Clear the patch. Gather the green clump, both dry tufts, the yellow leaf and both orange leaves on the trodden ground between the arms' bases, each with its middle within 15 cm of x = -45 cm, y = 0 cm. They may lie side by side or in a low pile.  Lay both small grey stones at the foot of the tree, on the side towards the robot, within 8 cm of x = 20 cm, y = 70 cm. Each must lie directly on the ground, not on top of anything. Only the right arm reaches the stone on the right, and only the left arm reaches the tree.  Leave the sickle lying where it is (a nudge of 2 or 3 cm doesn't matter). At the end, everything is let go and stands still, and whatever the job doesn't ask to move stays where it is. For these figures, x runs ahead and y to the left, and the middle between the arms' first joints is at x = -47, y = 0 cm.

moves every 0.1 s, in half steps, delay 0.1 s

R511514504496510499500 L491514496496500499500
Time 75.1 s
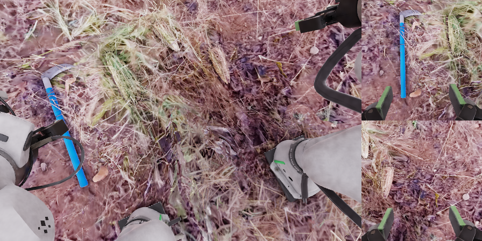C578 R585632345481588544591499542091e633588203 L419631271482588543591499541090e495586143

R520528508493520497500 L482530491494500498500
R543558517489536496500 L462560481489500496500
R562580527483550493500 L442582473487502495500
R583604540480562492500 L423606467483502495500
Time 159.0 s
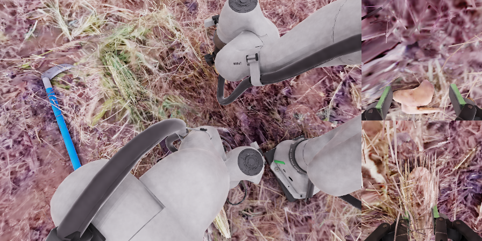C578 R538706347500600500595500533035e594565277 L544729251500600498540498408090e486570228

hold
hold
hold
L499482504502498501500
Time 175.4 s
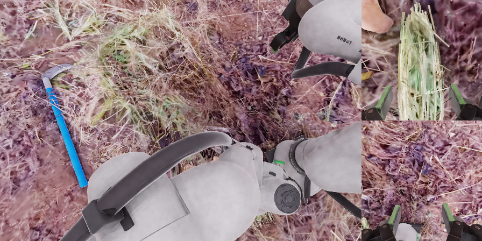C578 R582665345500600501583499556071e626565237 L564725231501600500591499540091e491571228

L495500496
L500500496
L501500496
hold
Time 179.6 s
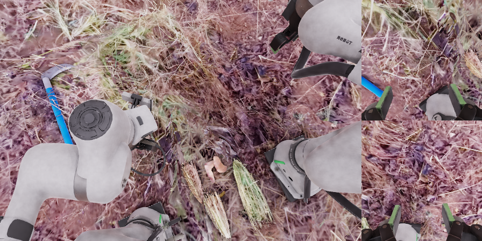C578 R582665345500600501583499556071e626565237 L466673268501600501596500472091e453574153

Le679488505
Le678488507
Le678488507
Le678488507
Le678488507
Le678488507
Le678488507
Le679488505
Le679488505
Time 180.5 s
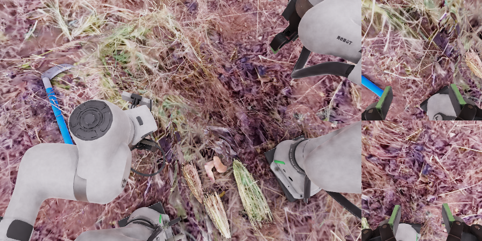C578 R582665345500600501583499556071e626565237 L466673268500600500596500471091e453574153

Le677490504
Le678490502
Le678490502
Le678492502
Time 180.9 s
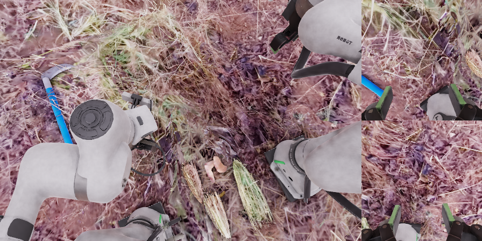C578 R582665345500600501583499556071e626565237 L466673268500600500596500471091e454574153

Le678492502
Le678492502
Le678492502
Le678492502
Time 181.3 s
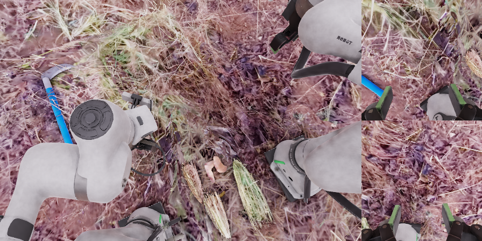C578 R582665345500600501583499556071e626565237 L466673268500600500596500471091e454574153

Le678492502
Le678492502
Le678492502
Le678492502
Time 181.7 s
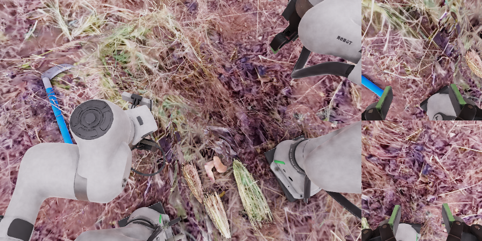C578 R582665345500600501583499556071e626565237 L466673268500600500596500471091e454574153

Le678492502
Le678492502
